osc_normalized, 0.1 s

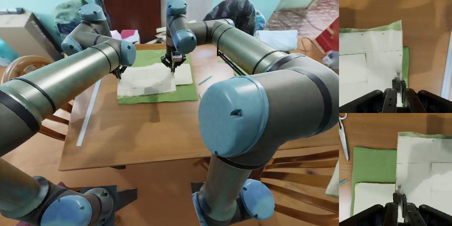R 633 -82 168, 1 0 -100, -7 100 0, 8. L 603 211 165, 0 0 -100, -1 100 0, 9. Camera 73 0 757, 44 -7 -90, -8 -100 3

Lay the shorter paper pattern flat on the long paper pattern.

[0.031, -0.008, -0.018, 0.000, 0.000, 0.000, 1.00, 0.026, -0.008, -0.019, 0.000, 0.000, 0.000, 0.99]
